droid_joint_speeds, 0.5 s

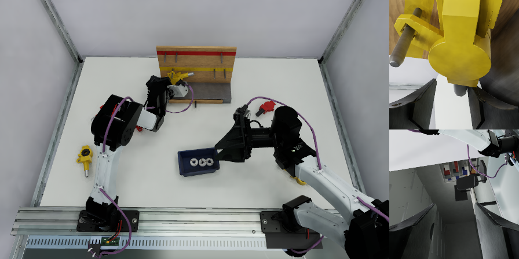R joints 25 58 32 17 -66 89, 141 -50 273, -2 100 -7, -12 -7 -99, 54. L joints -21 129 64 56 -19 65, 556 181 68, 99 -4 -17, -17 -37 -91, 45. Camera -174 16 938, 50 0 -87, 1 -100 0

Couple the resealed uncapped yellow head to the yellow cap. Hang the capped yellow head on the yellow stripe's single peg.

[0.00, 0.00, 0.00, 0.00, 0.00, 0.00, 0.41, 0.00, -0.02, -0.03, 0.01, 0.00, 0.00, 0.50]
